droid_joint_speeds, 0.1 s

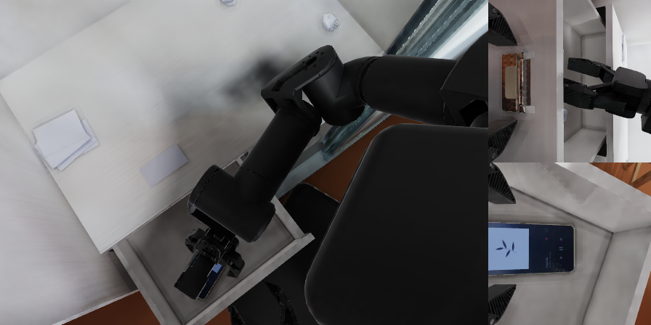R joints -44 -11 85 -107 -35 77 7, 229 131 72, -3 33 -94, 100 4 -2, 95. L joints 47 31 -32 -82 -1 -46 25, 113 142 73, 89 -31 -33, -33 -94 0, 90. Camera 180 57 949, 13 -19 -97, -83 -56 0

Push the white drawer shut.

[-0.25, -0.64, -0.17, -0.70, -0.18, 0.01, 0.22, 0.11, 0.00, 0.00, 0.00, 0.00, 0.00, 0.00, 0.00, 0.17]
